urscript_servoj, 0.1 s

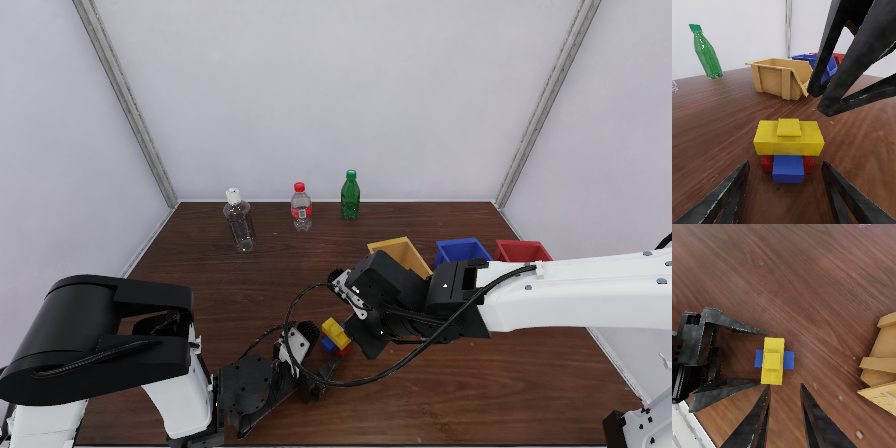R joints 65 98 65 -24 9 15, 205 -29 89, 37 41 -83, 74 -68 -1, 30. L joints -72 124 27 83 -25 -6, 198 27 32, 68 -71 -21, -72 -69 0, 72. Camera -80 6 575, 77 0 -63, 0 -100 0
servoj([1.1314, 1.7111, 1.1314, -0.4216, 0.1541, 0.2604]) # right
rq_move(172) # right
servoj([-1.2581, 2.1660, 0.4739, 1.4565, -0.4369, -0.1079]) # left
rq_move(58) # left

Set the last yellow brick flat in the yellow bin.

servoj([1.1593, 1.7432, 1.1802, -0.3474, 0.2312, 0.3055]) # right
rq_move(175) # right
rq_move(56) # left
